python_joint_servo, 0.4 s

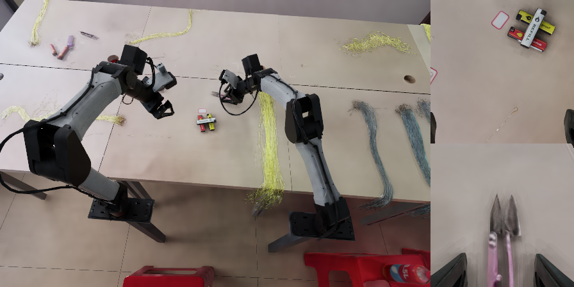R joints 26 154 132 -37 -33 -41, 515 17 13, 15 69 -71, 98 -22 0, 52. L joints -11 85 73 -54 17 33, 330 227 172, 33 -37 -87, -73 -68 1, 98. Camera -180 15 846, 48 3 -88, 8 -100 1
right.servo_j([0.455, 2.686, 2.310, -0.639, -0.581, -0.719])
right.gripper.move(0.052)
left.servo_j([-0.187, 1.481, 1.275, -0.939, 0.305, 0.572])
left.gripper.move(0.098)

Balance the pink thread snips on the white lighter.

right.servo_j([0.455, 2.686, 2.310, -0.639, -0.581, -0.718])
right.gripper.move(0.051)
left.servo_j([-0.177, 1.455, 1.243, -0.940, 0.278, 0.550])
